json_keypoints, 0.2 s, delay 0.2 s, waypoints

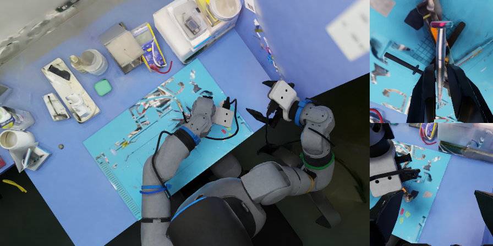R 157 -278 192, 73 32 -60, 36 -93 -5, 82. L 208 -136 59, -5 1 -100, -65 76 4, 13. Camera 168 -44 984, 6 -4 -100, -59 -81 0
{"right": {"points": [69.7, -316.1, 264.1, 138.9, -230.5, 194.3, 176.0, -325.2, 189.2]}, "left": {"points": [214.1, -136.9, 179.1, 197.1, -123.6, 59.9, 218.9, -148.9, 58.6]}}

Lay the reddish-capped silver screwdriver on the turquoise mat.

{"right": {"points": [69.6, -316.1, 264.1, 138.9, -230.5, 194.4, 176.0, -325.2, 189.3]}, "left": {"points": [215.3, -139.0, 197.3, 201.1, -130.7, 78.0, 214.1, -145.8, 77.1]}}
